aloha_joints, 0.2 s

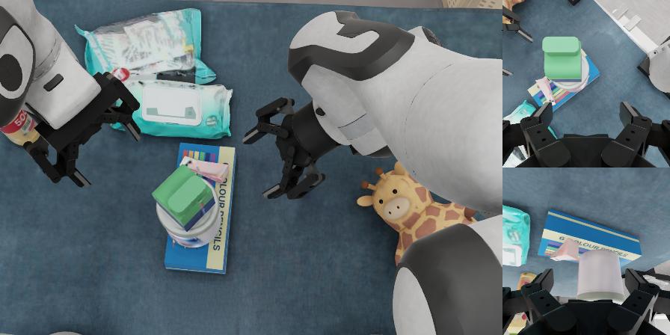R joints 13 -4 -3 -156 58 126 -11, 315 -59 139, -23 66 -71, -94 -34 -1, 85. L joints -6 -35 -2 -154 -20 105 88, 280 140 282, -26 -28 -93, -73 68 0, 80. Camera 21 -49 1027, 31 0 -95, 1 -100 0
[-0.107, -0.611, -0.031, -2.692, -0.341, 1.835, 1.538, 0.94, 0.234, -0.063, -0.051, -2.721, 1.013, 2.198, -0.199, 1.00]

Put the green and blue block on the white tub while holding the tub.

[-0.098, -0.618, -0.029, -2.690, -0.333, 1.823, 1.536, 0.94, 0.228, -0.116, -0.055, -2.729, 0.972, 2.153, -0.142, 1.00]
